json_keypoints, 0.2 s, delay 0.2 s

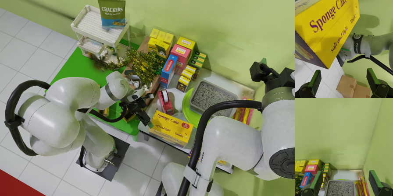R 370 -290 741, 91 0 -42, -1 -100 0, 91. L 185 28 184, -37 -80 -47, -20 -42 88, 91. Camera -68 -78 1239, 35 17 -92, 43 -90 0
{"right": {"points": [261.0, -289.3, 791.8, 370.1, -234.3, 741.6, 369.6, -345.1, 741.2]}, "left": {"points": [228.4, 125.1, 240.5, 173.6, 5.0, 233.3, 195.4, 52.0, 135.4]}}

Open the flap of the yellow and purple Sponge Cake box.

{"right": {"points": [261.0, -289.4, 792.0, 370.2, -234.4, 741.7, 369.6, -345.2, 741.3]}, "left": {"points": [231.7, 111.5, 242.4, 175.7, -8.0, 235.2, 198.0, 38.8, 137.2]}}
